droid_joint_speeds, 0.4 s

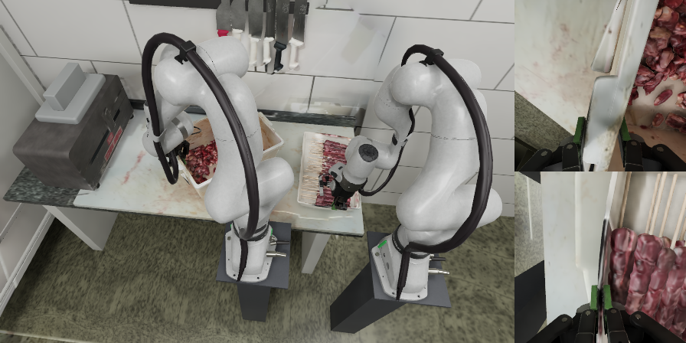R joints 13 37 9 -140 -147 185 74, 224 -67 55, -7 13 -99, 99 10 -6, 9. L joints 38 18 11 -143 -11 157 8, 296 601 156, -3 -5 -100, 78 -63 1, 39. Camera -441 196 1189, 58 6 -81, 11 -99 1

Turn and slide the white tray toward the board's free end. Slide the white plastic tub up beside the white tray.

[0.03, 0.02, -0.04, 0.03, 0.02, 0.04, -0.03, 1.00, -0.09, -0.09, -0.01, -0.23, -0.06, 0.16, -0.23, 1.00]
